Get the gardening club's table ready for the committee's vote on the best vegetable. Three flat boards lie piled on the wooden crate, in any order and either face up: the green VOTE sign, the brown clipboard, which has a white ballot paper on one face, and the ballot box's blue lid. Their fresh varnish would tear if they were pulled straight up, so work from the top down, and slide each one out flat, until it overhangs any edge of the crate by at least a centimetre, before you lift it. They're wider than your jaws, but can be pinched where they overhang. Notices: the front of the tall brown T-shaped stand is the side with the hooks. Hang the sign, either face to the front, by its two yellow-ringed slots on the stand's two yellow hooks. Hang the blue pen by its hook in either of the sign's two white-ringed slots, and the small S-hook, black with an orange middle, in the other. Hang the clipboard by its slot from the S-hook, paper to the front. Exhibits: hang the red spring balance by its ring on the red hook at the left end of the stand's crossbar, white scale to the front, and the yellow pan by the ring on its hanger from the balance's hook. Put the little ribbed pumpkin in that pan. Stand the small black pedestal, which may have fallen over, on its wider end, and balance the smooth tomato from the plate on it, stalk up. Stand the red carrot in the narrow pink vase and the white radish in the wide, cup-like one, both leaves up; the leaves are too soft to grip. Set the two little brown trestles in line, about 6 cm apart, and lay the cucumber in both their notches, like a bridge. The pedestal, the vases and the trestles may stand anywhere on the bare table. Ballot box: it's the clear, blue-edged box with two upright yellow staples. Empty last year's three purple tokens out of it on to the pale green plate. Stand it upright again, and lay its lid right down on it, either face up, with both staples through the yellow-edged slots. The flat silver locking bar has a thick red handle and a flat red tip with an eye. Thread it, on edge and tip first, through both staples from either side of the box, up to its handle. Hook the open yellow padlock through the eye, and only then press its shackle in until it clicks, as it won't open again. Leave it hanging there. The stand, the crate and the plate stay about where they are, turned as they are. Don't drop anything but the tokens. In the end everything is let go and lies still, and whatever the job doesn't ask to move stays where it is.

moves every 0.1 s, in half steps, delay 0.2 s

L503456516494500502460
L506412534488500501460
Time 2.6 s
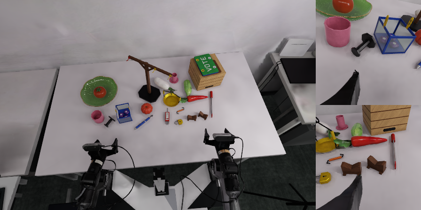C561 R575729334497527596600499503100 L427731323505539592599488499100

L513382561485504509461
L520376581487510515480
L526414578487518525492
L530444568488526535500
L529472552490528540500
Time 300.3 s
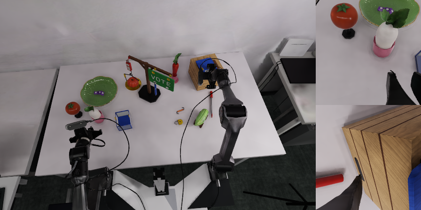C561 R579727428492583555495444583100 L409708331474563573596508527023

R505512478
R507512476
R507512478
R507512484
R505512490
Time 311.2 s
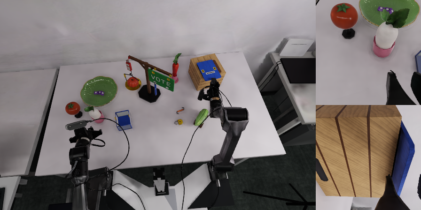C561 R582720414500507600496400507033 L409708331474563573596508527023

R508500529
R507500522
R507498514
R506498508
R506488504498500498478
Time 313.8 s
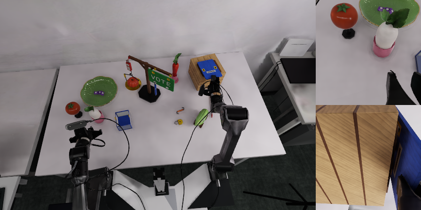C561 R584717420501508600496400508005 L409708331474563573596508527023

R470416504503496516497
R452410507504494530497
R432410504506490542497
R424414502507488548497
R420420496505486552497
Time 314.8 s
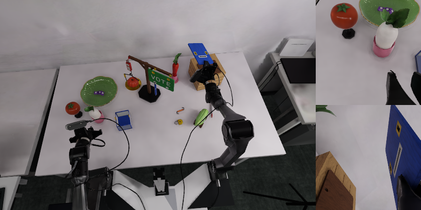C561 R565685420488498599534406502005 L409708331474563573596508527023

R423440478499482552497
R425444476499482552497
R425448474497480552497
R427448474497480552497
R427452472495480552497
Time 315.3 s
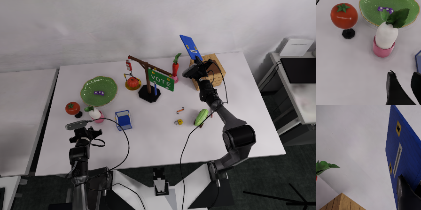C561 R552675416480492598560420506005 L409708331474563573596508527023

R428454470495480552497
R428458468493480552497
R430460468491480550497
R430462468491480550497
R432466466489478549497
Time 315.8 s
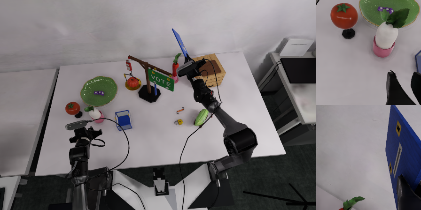C561 R536665411470485594583446518005 L409708331474563573596508527023

R432470466489478549497
R432472466487478547497
R432476466487478547497
R432478466485478547497
R434482468483480547497
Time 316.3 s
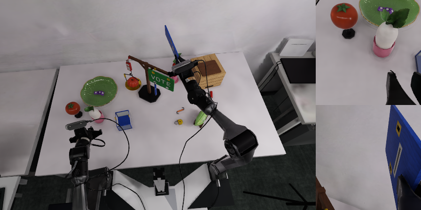C561 R522660404463481591592476532005 L409708331474563573596508527023

R434484468483480547497
R434490468481480547497
R434494468481480545497
R434498470480480545497
R431504472480482545497
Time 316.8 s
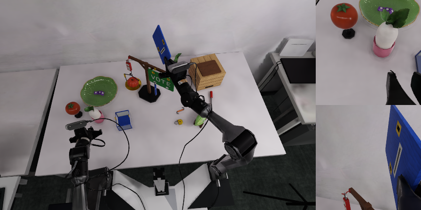C561 R509657397457478588589509545005 L409708331474563573596508527023

R429514474476482543497
R429520474476484543497
R429524474474484541497
R427528474474484541497
R427534474472484541497
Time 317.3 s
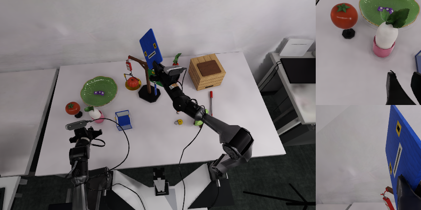C561 R495658390453477585575541552005 L409708331474563573596508527023

R425540472470486540497
R424546470470486538497
R424552468468488538497
R447538479478492527497
R449542477479494523497
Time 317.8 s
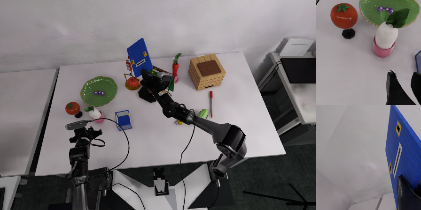C561 R481664384451480585557566549005 L409708331474563573596508527023

R445548475477494525497
R449546477479494521497
R445556473477494521497
R446560471477496521497
R446562469477496523497
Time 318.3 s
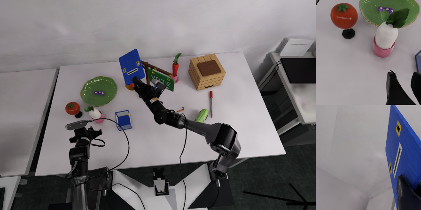C561 R469673378450485585540584538005 L409708331474563573596508527023

R452560471479498519497
R461552476483498513497
R469544480485500509497
R475536485490500507497
R479532487492500506497
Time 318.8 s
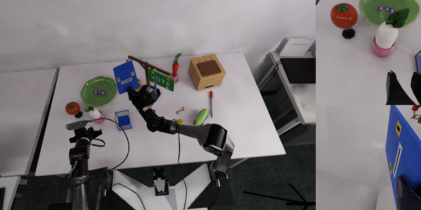C561 R461683371450491586528592526005 L409708331474563573596508527023

R481528489494500506497
R483526489494500504497
R483526489494500504497
R483526489494500504497
R483524489494500504497
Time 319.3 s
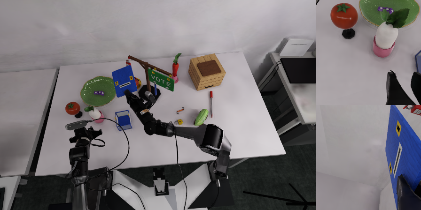C561 R458687369450493586523595521005 L409708331474563573596508527023

R484520491
R488516493
R490512495
R492510496
R492510496
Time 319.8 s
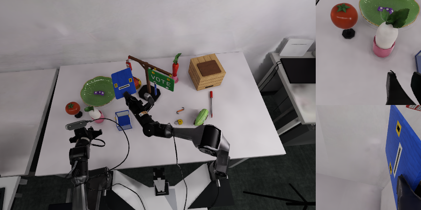C561 R457689368450494587521596519005 L409708331474563573596508527023

R492512496
R492510496
R496506498
hold
hold
R489524487494500504497
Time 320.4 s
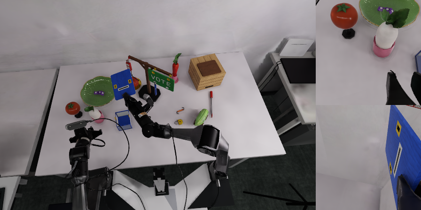C561 R456690367450495587522596518005 L409708331474563573596508527023

R475550475487500509497
R466570464481500513497
R475554473485500509497
R479554473485500509497
R482558471485502509497
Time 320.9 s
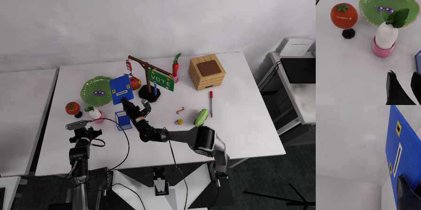C561 R452697363451498587518598512005 L409708331474563573596508527023

R480570467483504511497
R483556473488502507497
R487556473490502507497
R488560469490504507497
R488568465488504507497
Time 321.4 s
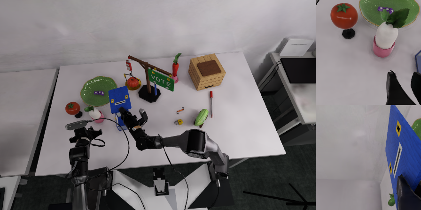C561 R447709356452504587512599502005 L409708331474563573596508527023

R492558471490504505497
R495548476492504506497
R499540480494504504497
R501536482494504504497
R501534484496502502497
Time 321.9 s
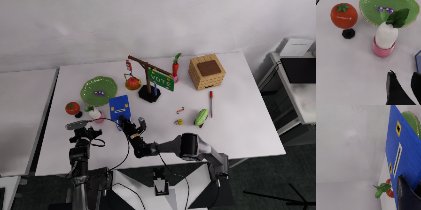C561 R445720350454508588508600496005 L409708331474563573596508527023

R501528488496502502497
R501524490
R503522490
R502520492498502502497
R502520492
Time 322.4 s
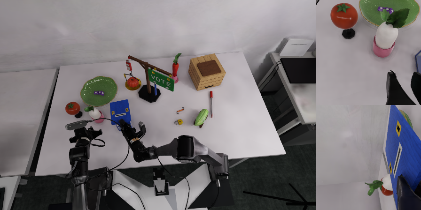C561 R444726347455509589506600493005 L409708331474563573596508527023

R502520492496502500497
R502514494
R502510496
R502504498
hold
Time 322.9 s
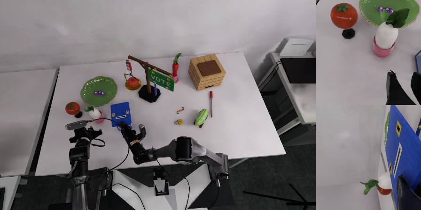C561 R444729346456510589505599491005 L409708331474563573596508527023

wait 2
R500512502
R500522502502500500497
R500518502
R500510502
R500506500
R500508502
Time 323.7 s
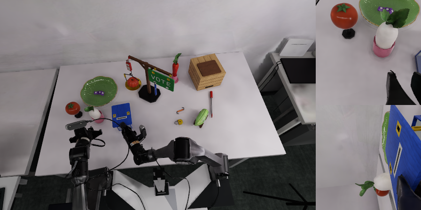C561 R445732346457511589505599491005 L409708331474563573596508527023

R500512502
R500516502
R500520502
R500522502
R500522502
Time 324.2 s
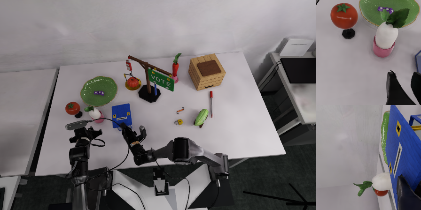C561 R445734346456510589505599491005 L409708331474563573596508527023

R500522502
R500518502
R500516502
R500516502
R500514502
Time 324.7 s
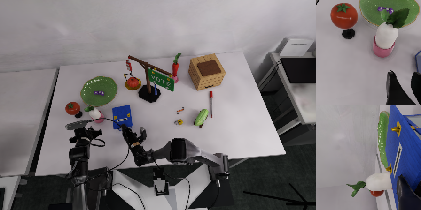C561 R445738345456511589505599491005 L409708331474563573596508527023

R500510502
R500504502
hold
hold
hold
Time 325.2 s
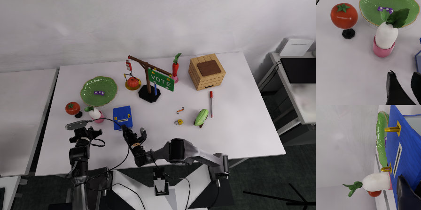C561 R445740345456510589505599491005 L409708331474563573596508527023

R500500502500498500535
R500500500500498500535
R502500500500500500525
R502502502500500500506
R504502502
R502502502
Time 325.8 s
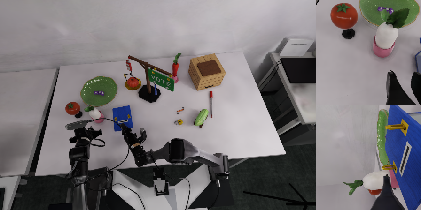C561 R444740345455509589505600492038 L409708331474563573596508527023

hold
R507498490498500498500
R511498481496498498500
R511496481
R509492476496498500500
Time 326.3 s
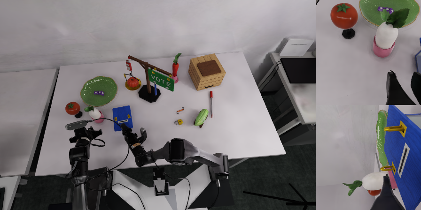C561 R445741345455510589506599492038 L409708331474563573596508527023

R509492476494498500500
R509494476494498500500
R509494478494498502500
R507496478494498502500
R507496478494498500500
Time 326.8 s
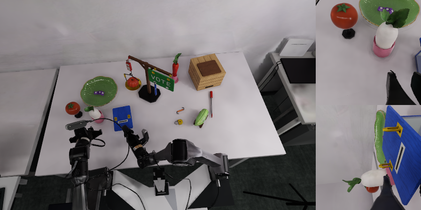C561 R448740342454512588508599491038 L409708331474563573596508527023

R507496482
R503498486
R501500490
R500500492
R500498492
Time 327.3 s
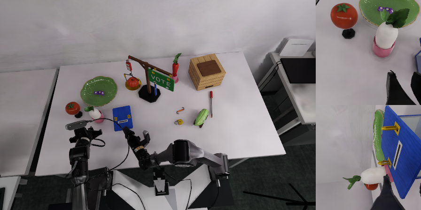C561 R449740340454513588508599489038 L409708331474563573596508527023

R498498494
R498498494
R498500496
hold
hold
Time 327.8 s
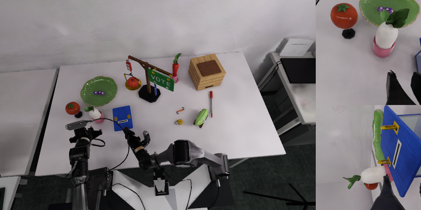C561 R449740339454514587508599488038 L409708331474563573596508527023

hold
hold
R522472505500496498484
R543444512498492496484
R571426518499488490492
R589418525499484488500
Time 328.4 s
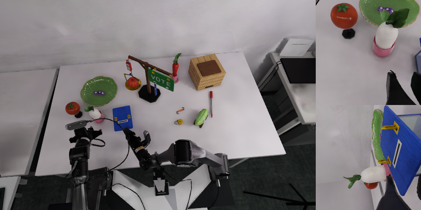C561 R451738338453515587508599487028 L409708331474563573596508527023

R591438523499484484500
R587458521497486482500
R581474516497486480500
R553486511499490486500
R555496511499490484500
